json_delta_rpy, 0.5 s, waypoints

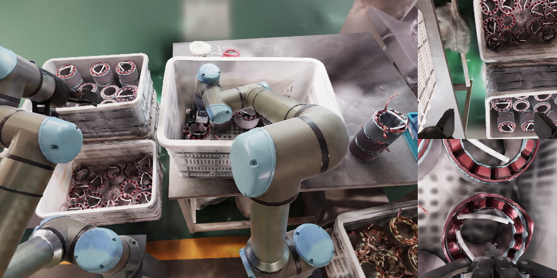R 525 31 112, 7 19 -98, 2 98 19, 0. L 374 362 430, 47 -1 -88, 3 100 0, 88. Camera -124 -23 982, 54 1 -84, -2 -100 -2

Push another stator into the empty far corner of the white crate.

{"right": {"position": {"x": 1.4, "y": 1.5, "z": -31.0}, "rotation": {"roll": 0.1, "pitch": -0.3, "yaw": -0.3}}}
